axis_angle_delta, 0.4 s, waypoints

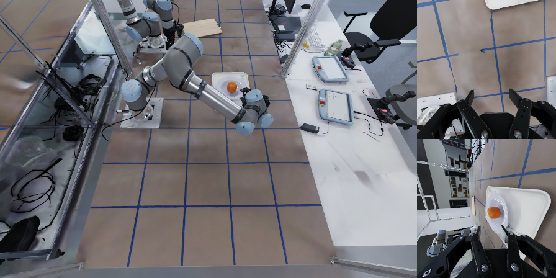R 647 -326 144, -23 89 -38, 9 -37 -92, 50. L 186 53 176, 0 0 -100, -14 -99 0, 81. Camera 420 -1115 1005, 2 48 -88, 100 -1 2

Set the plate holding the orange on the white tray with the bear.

right position: 0.1 -0.2 0.2; rotation: 0.09 -0.74 -0.66 0.2; gripper: 5.0
left position: 0.0 0.0 0.0; gripper: 8.1
